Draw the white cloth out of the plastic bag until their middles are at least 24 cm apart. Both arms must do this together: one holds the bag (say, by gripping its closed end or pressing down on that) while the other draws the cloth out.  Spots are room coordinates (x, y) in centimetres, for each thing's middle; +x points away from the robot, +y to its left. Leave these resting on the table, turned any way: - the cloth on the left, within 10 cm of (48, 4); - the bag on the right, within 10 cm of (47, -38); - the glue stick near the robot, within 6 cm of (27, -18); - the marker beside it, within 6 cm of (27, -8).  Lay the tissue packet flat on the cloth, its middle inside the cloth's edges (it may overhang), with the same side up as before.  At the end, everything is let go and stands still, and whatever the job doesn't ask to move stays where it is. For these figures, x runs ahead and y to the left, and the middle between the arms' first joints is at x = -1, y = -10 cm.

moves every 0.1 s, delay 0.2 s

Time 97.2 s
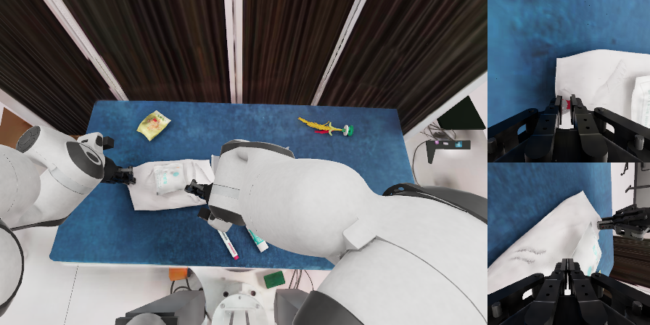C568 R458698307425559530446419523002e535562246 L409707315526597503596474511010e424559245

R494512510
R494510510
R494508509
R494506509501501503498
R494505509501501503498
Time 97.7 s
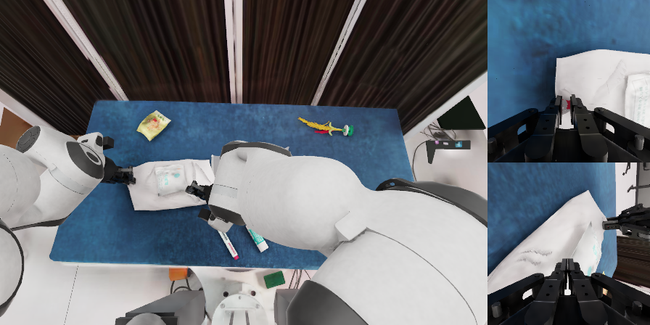C568 R458701307425560530445420523002e534563248 L409707315526597503596474511010e424559245

R495505509501501503498
R495505509
R495505509
R495505509
R494505509
R495505507
R497504505
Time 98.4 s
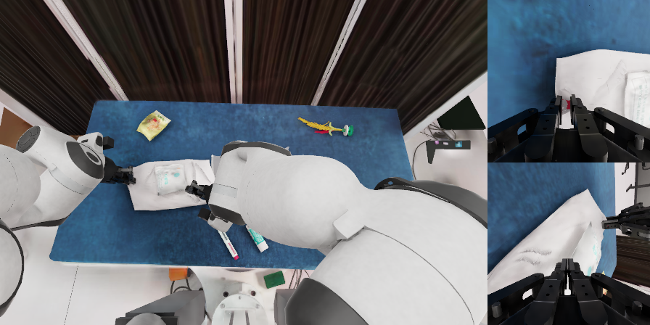C568 R457701307425559531446419523002e534564248 L409707315526597503596474511010e424559245

R498503503
R498501503
R498501502
R498500502
R498501502
R498501502
R498501502
R498501502
R498501502
R499501502
hold
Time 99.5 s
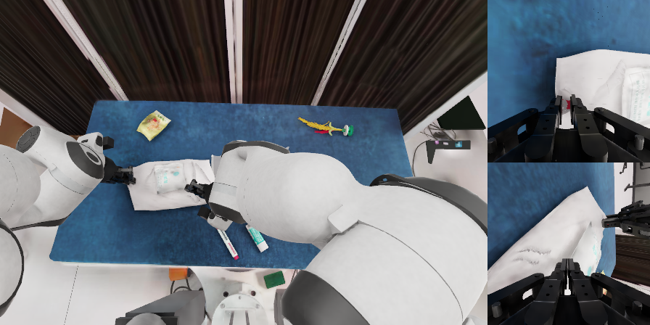C568 R457702308424558531447418523002e533565250 L409707315526597503596474511010e424559245

hold
hold
hold
hold
R500499500500500500524
R500500500500500500524
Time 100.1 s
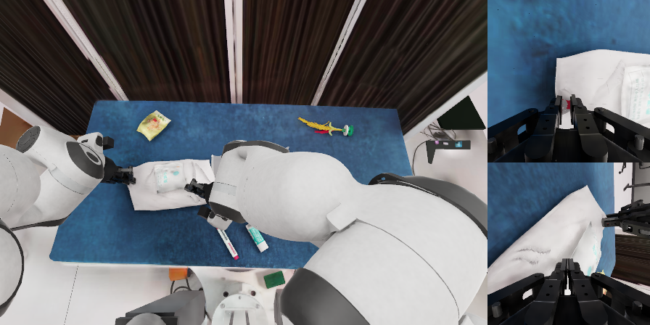C568 R456702309424557531447418523002e533565250 L409707315526597503596474511010e424559245

R500500500500500500522
R500500500500500500513
hold
hold
hold
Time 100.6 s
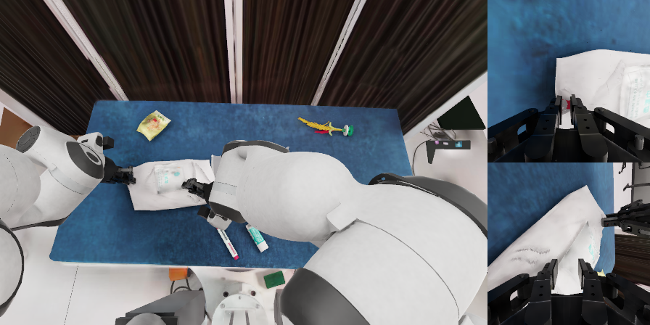C568 R456702309424557531447418523026e533565250 L409707315526597503596474511010e424559245

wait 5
R511492496500498500500
R523485492500497500500
R536480491500495500500
R547474490500494500500
R543476491499495500500
R547479496499496500500
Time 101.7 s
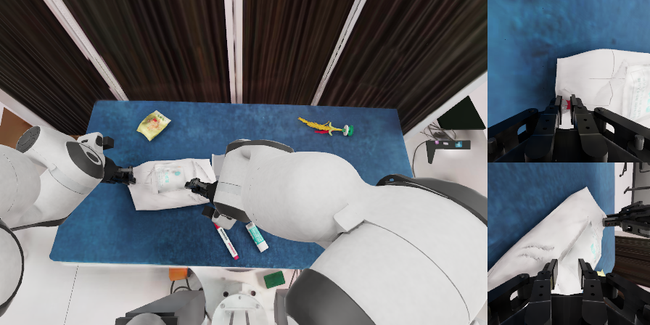C568 R460701309424557529446418520026e535564249 L409707315526597503596474511010e424559245

R552485499498495500500
R557489502498495500500 L497501499
R557491504498495501500 L498501499
R554491503498495501500
R551491503497494501500
